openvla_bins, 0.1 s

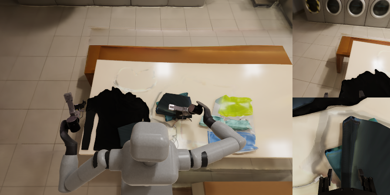R 229 138 1426, -45 21 87, 18 -93 32, 58. L -484 39 1239, -23 -47 85, 96 -23 13, 71. Camera 1406, 1 -47 -88

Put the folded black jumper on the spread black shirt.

128 129 130 128 128 128 212 128 128 128 128 128 128 255
